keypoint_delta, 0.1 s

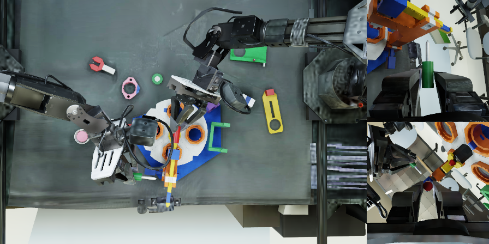R 25 691 6, -40 25 -88, 66 75 -9, 16. L -78 691 -93, 42 62 -66, -9 -70 -71, 15. Camera 852, 6 100 3, 100 -6 0

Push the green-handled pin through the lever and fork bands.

R500500500511512498490488501 L501498501502510510500490489
